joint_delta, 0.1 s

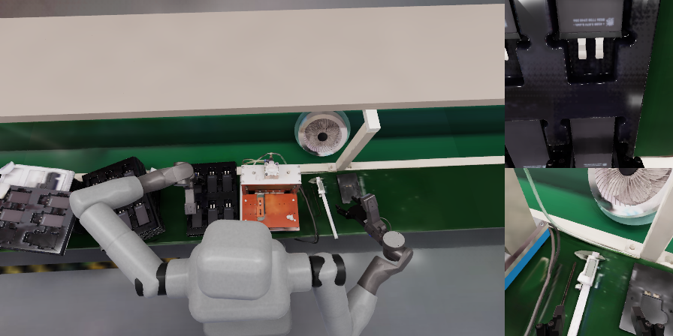R joints -41 16 60 -119 9 25 72, 260 -429 139, 74 34 -58, 40 -91 -2, 70. L joints -95 44 126 -102 31 -21 -49, 407 198 25, 17 0 -99, -2 100 0, 42. Camera -16 -31 1289, 36 -2 -93, -5 -100 0

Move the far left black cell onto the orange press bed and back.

L502500500498498507498515
